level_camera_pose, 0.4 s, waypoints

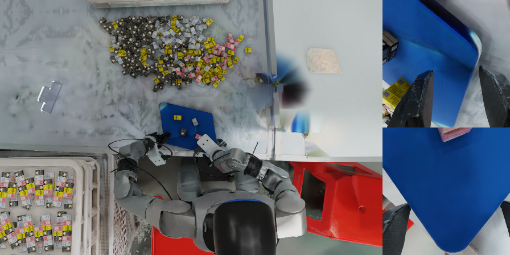R 84 1084 -22, -18 95 27, 71 -6 70, 70. L -100 1085 25, 47 83 28, -81 54 -22, 32. Camera 1097, 0 100 5, 100 0 0
R521771245482595527571494570070 L475771256547583528419554478032

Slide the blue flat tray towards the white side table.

R518768244479594527571496570068 L477769257550582529420556478032
